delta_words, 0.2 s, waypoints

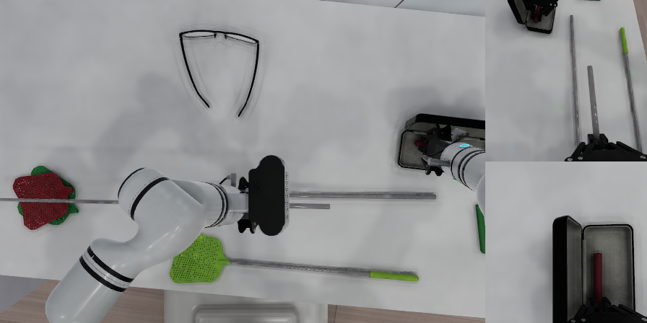R 321 843 -12, 1 99 17, -11 17 -98, 12. L 10 770 -115, 34 93 -15, -2 -15 -99, 9. Camera 860, -2 100 -5, 100 2 0

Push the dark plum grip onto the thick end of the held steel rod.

R left 2 up 2 tipaway 0 close 12 L right 0 close 9
